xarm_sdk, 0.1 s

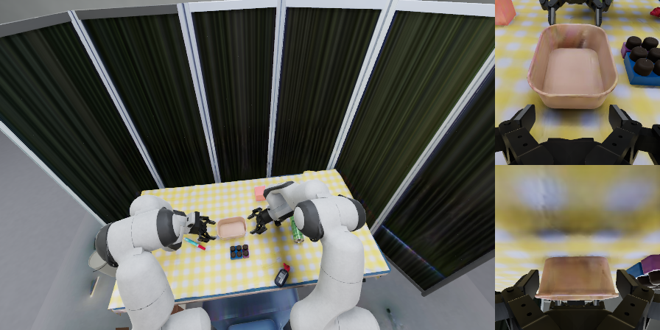R 506 -28 40, -7 79 -61, -100 -9 1, 85. L 489 176 42, 7 -79 -60, -100 -9 1, 85. Camera -71 -7 1138, 70 -2 -72, -7 -100 -3
right.set_servo_cartesian([506.1, -28.5, 40.3, 179.3, 52.5, -85.5])
right.set_gripper_position(849)
left.set_servo_cartesian([489.4, 176.0, 42.1, 179.4, -52.9, -84.1])
left.set_gripper_position(847)

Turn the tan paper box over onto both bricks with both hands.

right.set_servo_cartesian([507.4, -22.6, 38.3, 179.8, 52.6, -85.3])
right.set_gripper_position(850)
left.set_servo_cartesian([490.0, 172.6, 38.9, 179.4, -52.6, -84.3])
left.set_gripper_position(848)
